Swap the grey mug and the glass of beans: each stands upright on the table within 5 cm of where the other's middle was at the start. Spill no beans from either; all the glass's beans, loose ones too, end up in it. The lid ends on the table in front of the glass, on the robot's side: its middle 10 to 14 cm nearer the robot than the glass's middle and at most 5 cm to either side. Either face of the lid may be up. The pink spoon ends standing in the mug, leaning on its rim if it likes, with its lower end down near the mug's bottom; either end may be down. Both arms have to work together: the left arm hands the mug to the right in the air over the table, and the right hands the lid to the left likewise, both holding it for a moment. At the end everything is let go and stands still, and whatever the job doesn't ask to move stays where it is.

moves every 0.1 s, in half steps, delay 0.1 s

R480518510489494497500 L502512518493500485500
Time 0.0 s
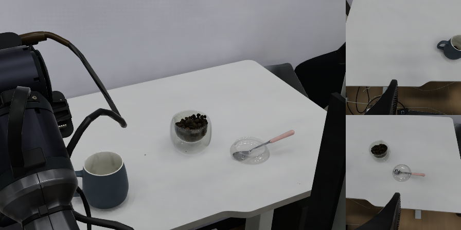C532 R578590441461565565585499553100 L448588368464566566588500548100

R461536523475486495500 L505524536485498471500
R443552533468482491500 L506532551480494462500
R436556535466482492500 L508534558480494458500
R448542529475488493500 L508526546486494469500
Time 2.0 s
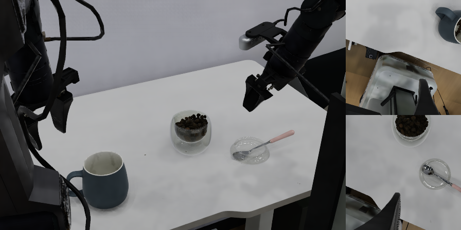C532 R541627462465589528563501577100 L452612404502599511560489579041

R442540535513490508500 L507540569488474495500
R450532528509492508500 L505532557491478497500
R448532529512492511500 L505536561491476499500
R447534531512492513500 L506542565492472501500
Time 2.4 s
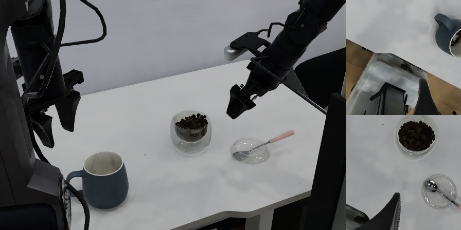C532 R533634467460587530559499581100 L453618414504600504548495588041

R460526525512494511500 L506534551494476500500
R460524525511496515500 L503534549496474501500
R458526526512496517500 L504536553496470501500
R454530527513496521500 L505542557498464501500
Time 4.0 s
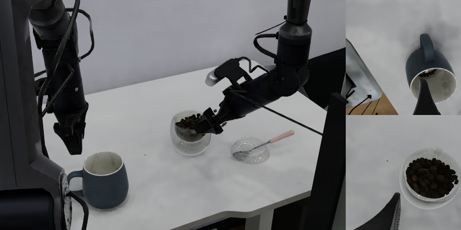C532 R517648476438566542557500582100 L455638435502600498487502599041

R495500506 L503514510500484500500
R495498506 L502510508500486500500
R497498505 L504508507500490500500
R497498505 L504504505
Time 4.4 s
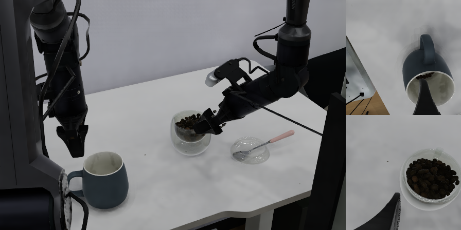C532 R517648476437565543557500582100 L455639435502600498480503598041

R497500505 L504502505
L504502505
L502502506
L501502504
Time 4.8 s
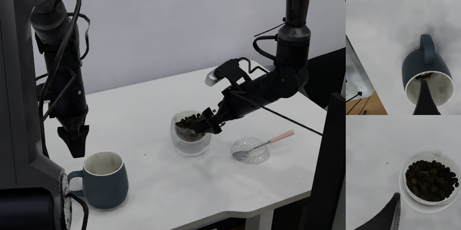C532 R516648477437564543557501582100 L456639436502600498478503598041

hold
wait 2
R481510506 L488526495
R462520512 L474552489500498500500
R465520509 L473550488
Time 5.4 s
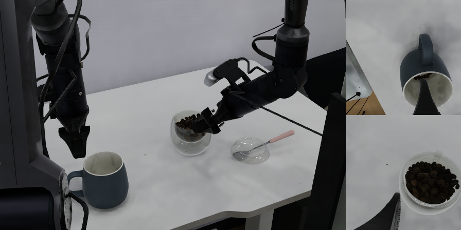C532 R514649478436563543556501583100 L455642437502600499478501597041

R471526509 L472556479498498501500
R478532511 L472560479
R477536514 L480568483
R478536511 L488568487
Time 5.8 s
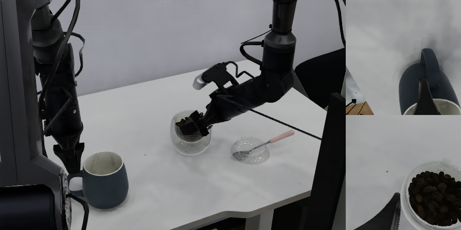C532 R509652481435563543556501583100 L452650435502600499476501597041

R482534510 L494562489
R484532509 L497556490
R490524503 L496538489
R496514499 L496524489
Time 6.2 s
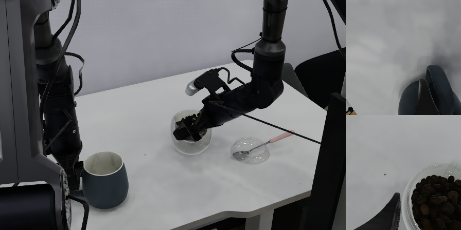C532 R506657483436563543556501583100 L451660435501600499476501597041

R499508496 L497510490
R501506496 L496506489
R501506496 L498504488
R501504496 L496504489
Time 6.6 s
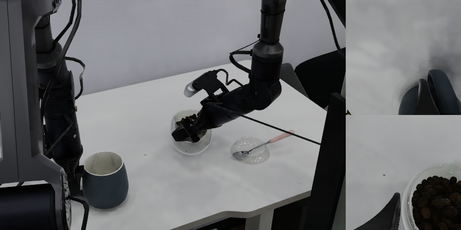C532 R506658483436563543556501583100 L451662435501600499477501597041

R501504496499502498460 L498504488497498499460
R501502497500500500460 L498504488497498499460
R501500497500500500460 L499502490497500499474
R503498497500500500460 L498502492500500500486
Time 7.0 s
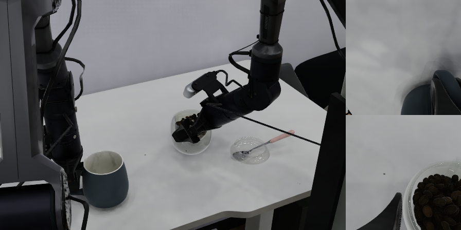C532 R506658483437564543557501582097 L451662435501600499477501597016

R503494497500500500460 L498498492498500501486
R503490497 L498494494498498501486
R503462497 L500466494
R505436496 L500438494
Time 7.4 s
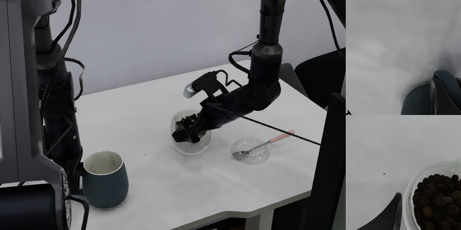C532 R506658482437565543557501582097 L451662434502600499477501597016

R502438499 L499442496
R495452504504500505490 L498454507
R493472504504500505490 L497472511
R495480504504500505490 L497480509
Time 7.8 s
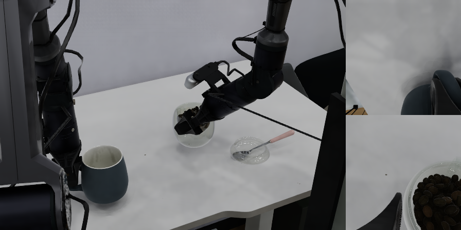C532 R507653482438567542557501582097 L451657432502600497477503597016

R495480504504500505490 L497480511
R493478504504500507490 L497478511
R493480504504500505490 L497482511
R493486504504500505490 L499488509
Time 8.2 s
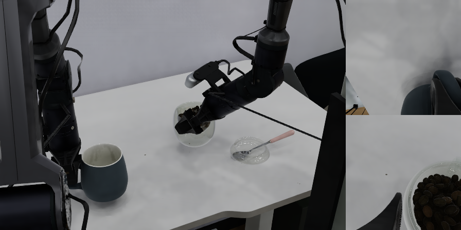C532 R507651482438566543557501582097 L451655433502600498476503597016

R495490504 L499494509
R496496501 L500496506
L500498506
hold
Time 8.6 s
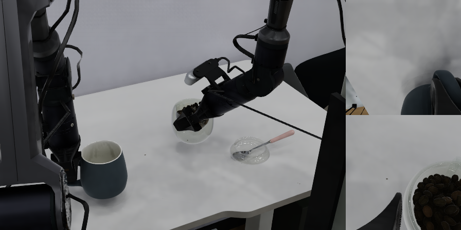C532 R506650482437564543557501582097 L451655433502600498476502597016

hold
hold
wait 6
R479492481500492500490 L478486511
R457482463500484500490 L455472523
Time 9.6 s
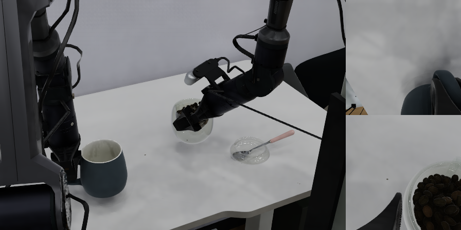C532 R506650482437564543557501582097 L450654434501600499476502597016

R461482468500486500490 L460474521
R451486463500484500490 L452480526
R441488458500482500490 L444484528
R441490460500482500490 L444488528500502500490
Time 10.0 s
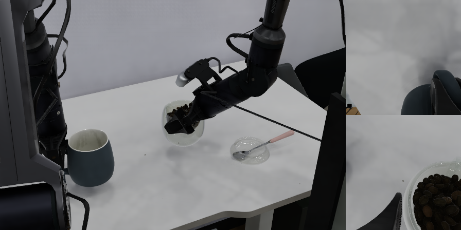C532 R499648475433564537549501587097 L442650439501600500475501597016

R437492453500480500490 L441494527
R434494452500480500490 L441500525
R437496455499482498490 L448502521
R436502449499482498490 L450502522496506499490
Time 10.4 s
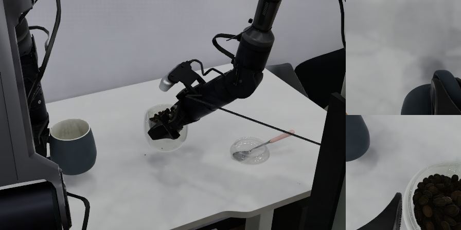C532 R490646468429563531541501591097 L433648444501600500473500596016

R435508447499480498490 L450502522497506499490
R445510452499484496490 L460504519497506499490
R443512453499484496490 L458504520497508499490
R438514448499482496490 L456504520497510499490
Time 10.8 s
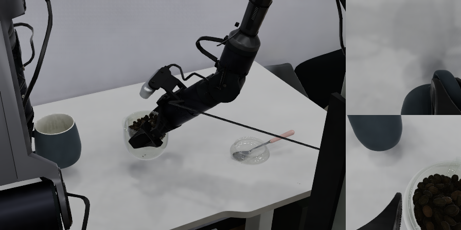C532 R479646459426563524531501595097 L424648449501600500475500597016

R453512463499488498490 L467504515497510499490
R454514462499488498490 L467504515497510499490
R452514461501488497490 L465504515497512499490
R447518458501488497490 L464504518498514501490
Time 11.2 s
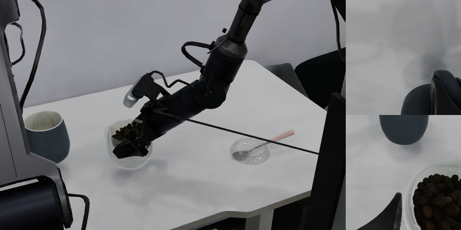C532 R471648452425563518524501597097 L418648452501600499479501598016

R447518458501486497490 L464502518498516501490
R453520464499488498490 L465502515498516501490
R459524469501490496490 L469504514497518499490
R467528477501492496490 L478504509497514499490
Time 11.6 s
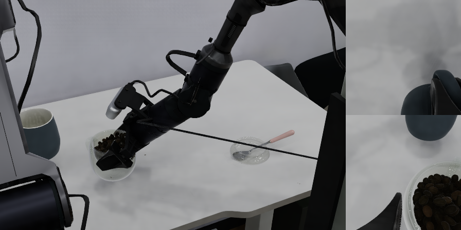C532 R463650446424563514519501598097 L412648455501600499486501599016

R474534479501494497490 L487504504497512499490
R484536488 L496504499497508499490
R491536497
R492524501
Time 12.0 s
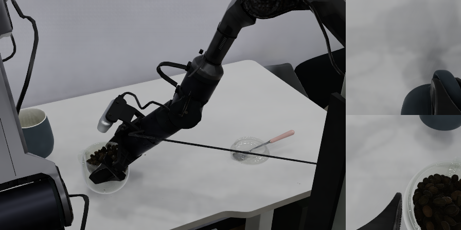C532 R461656443425565512516501599097 L410648456501600499489501599016

R490512503
R490502503
R490500503
R492500502
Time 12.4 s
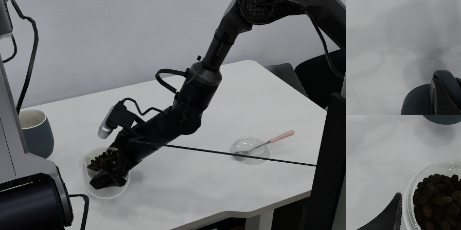C532 R461658443425565512516501599097 L410649456501600498491502600016

R492500502
R492500502503498501514
R494500502
hold
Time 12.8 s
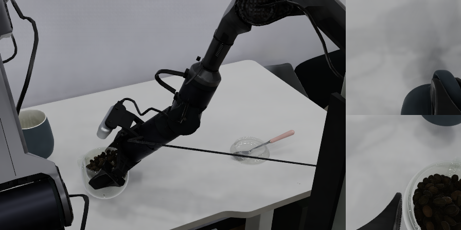C532 R459657443423563512516501599099 L410649456501600498491502600016

R503506501
R508510499
R508510499
R520496498 L522492518
R532482496 L545482536
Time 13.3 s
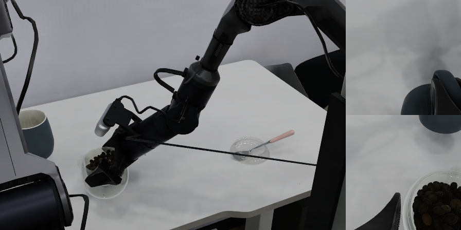C532 R459656443423562512516500599099 L410649456501600498491502600016

R532480496 L544482534
R535470497 L561480540502498499490
R541462497499500498500 L567482540
R541462497 L564484536
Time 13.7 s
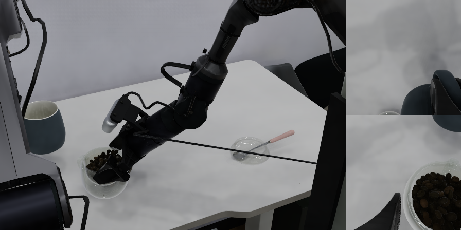C532 R465653442424564512516501599099 L417646462501600499492502600016

R552458505499502498500 L572484536499490498490
R564456511 L578482534499484498490
R564460516499502498500 L572484530499484498490
R565462519499502498500 L579486525502486499490
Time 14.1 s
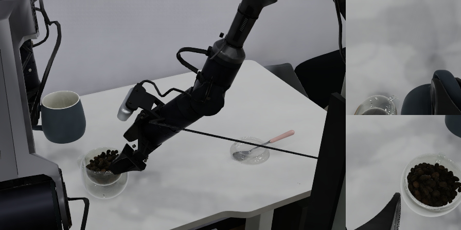C532 R474646443425565512516500599099 L428643468501600498487502599016

R567464521499504498500 L584488522502490499490
R562468518 L577490518502492499490
R562472518 L581488512502502499490
R560474519501504502500 L587488508502510499490
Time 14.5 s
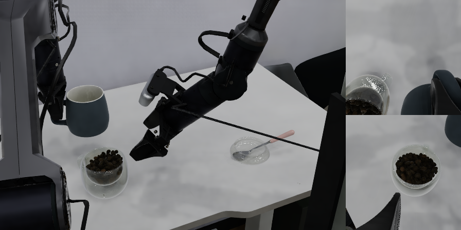C532 R483641446426566513517499598099 L441643470502600498484502599016

R555478516 L579488504502512499490
R554478517 L583490497502516499490
R554478519501504502500 L586492492502518499490
R545482515 L572492494503516501490
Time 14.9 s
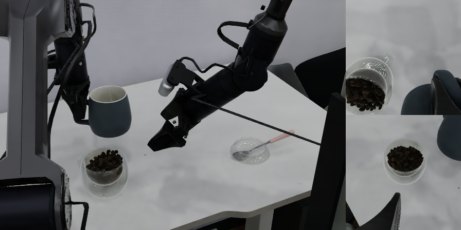C532 R492637449426566515519499598099 L453642469502600496494504600016

R545482515499504503500 L575496491504512501490
R549482516499504503500 L578496488506508500490
R552482517497506505500 L578498482506502500490
R551484515497506505500 L577500480506500500490
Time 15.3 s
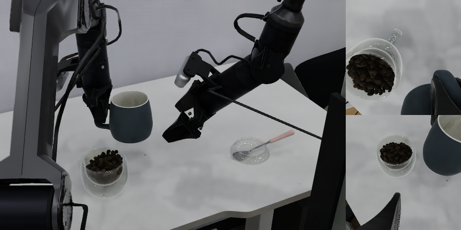C532 R499634452426565517522499598099 L465643466501600495500505600016

R547484515497504505500 L569502478506496500490
R542484514497504505500 L563502480506494500490
R537488509 L553502481506492498490
R532490507 L545500484506492498490
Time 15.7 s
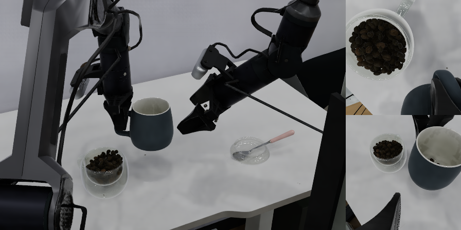C532 R505632455425564519524500597099 L475645461501600495499505600016

R524492503 L533498492506494500490
R515496500 L529496493506492500490
R510498497 L527496493506492498490
R508498498 L523496495506494498490
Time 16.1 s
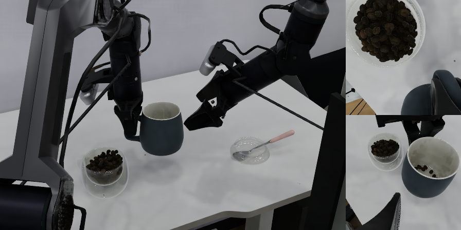C532 R508631456425563519524500597099 L479645459501600495496505600016

R508498498 L520496498506494498490
R506500498 L520496498506494498490
R503500497 L522496495506492498490
L523496495506492498490
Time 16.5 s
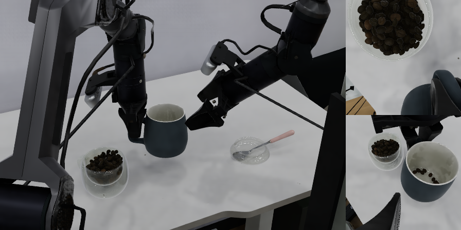C532 R508631456425563519524500597099 L481646457501600495494505600016

L522496497506494498490
L517494501506496498490
L511494503506496498490
L509492503506496498490
